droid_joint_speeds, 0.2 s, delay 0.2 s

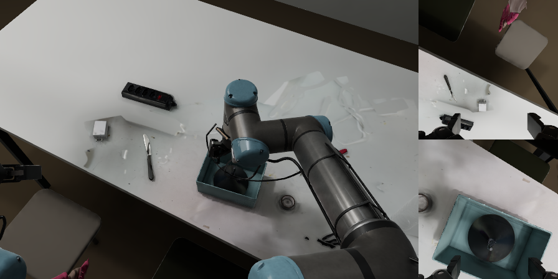R joints 95 -77 101 -113 -90 5, 535 -123 153, -1 0 -100, -1 100 0, 87. L joints 72 -126 112 -103 -82 -16, 375 365 414, 47 -1 -88, -1 100 -1, 88. Camera 2 -31 1105, 54 -2 -84, -4 -100 0

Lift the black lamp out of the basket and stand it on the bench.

[0.01, 0.07, 0.08, -0.15, 0.00, 0.01, 0.43, 0.00, 0.00, 0.00, 0.00, 0.00, 0.00, 0.00]
